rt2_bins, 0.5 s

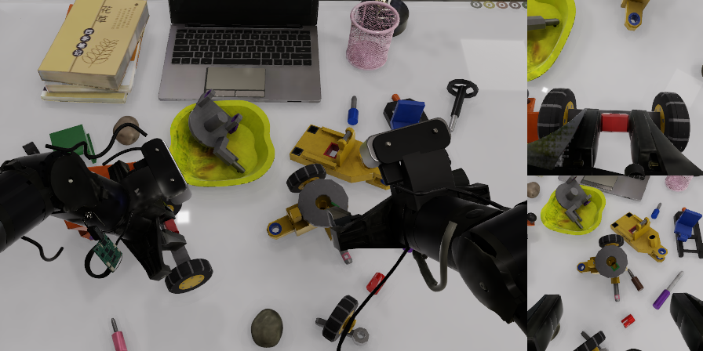R 308 -170 224, 64 21 -74, 31 -95 0, 89. L 345 83 104, 24 -41 -88, -91 -42 -6, 22. Camera 6 -37 726, 56 -1 -83, -1 -100 0

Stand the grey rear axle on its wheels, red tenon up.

0 128 128 128 128 128 128 1 127 132 125 122 124 111 255
